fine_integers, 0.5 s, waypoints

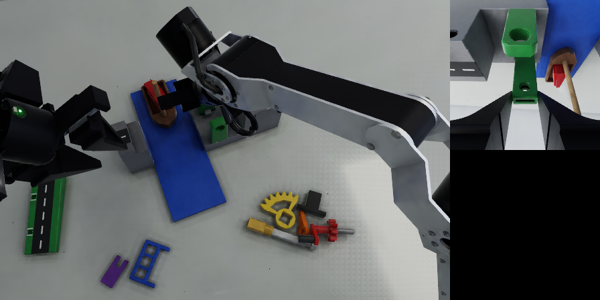R 469 -40 117, 55 6 -83, -15 99 -2, 32. L 316 106 241, 7 -51 -86, -11 85 -51, 45. Camera 109 2 636, 41 -9 -91, -22 -98 0
46933,-4042,11689,-1948,25424,312,3190,31577,10579,24148,-1989,29863,-8210,4465

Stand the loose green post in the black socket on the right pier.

47361,-4197,10937,-1957,25987,662,0,31506,10542,24177,-1890,29861,-8189,4558
